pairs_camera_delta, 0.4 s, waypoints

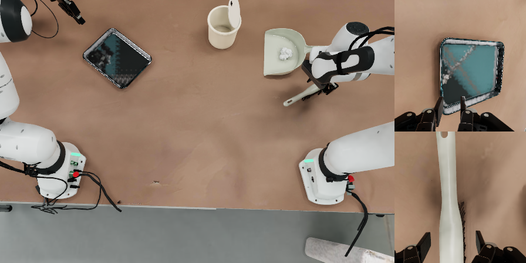R 496 -188 1216, -1 37 93, -52 -80 31, 67. L -490 -464 1207, 45 58 68, 63 33 -70, 28. Camera 1175, 1 -27 -96

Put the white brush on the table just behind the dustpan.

R: position x=+3 y=-31 z=-106 rotation rx=+0.2 ry=+0.1 rz=+0.0 grip=+1 | L: position x=+0 y=+0 z=+0
